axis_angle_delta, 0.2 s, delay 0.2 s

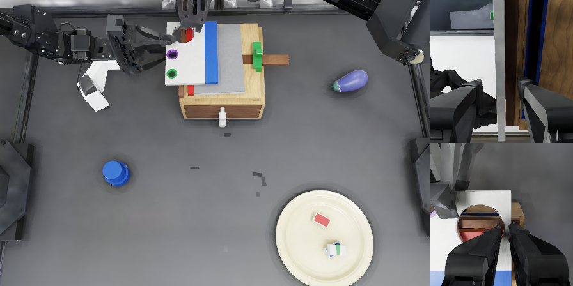R 304 68 126, 0 31 -95, 100 -3 -1, 7. L 254 94 115, -2 -100 1, 0 -1 -100, 30. Camera -116 8 679, 30 1 -95, -1 -100 -1

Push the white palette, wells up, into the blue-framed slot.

right position: -0.1 0.0 0.0; rotation: -0.15 0.36 0.92 0.2; gripper: 2.0
left position: 0.0 0.0 0.0; rotation: 0.64 0.75 -0.17 0.1; gripper: 2.9
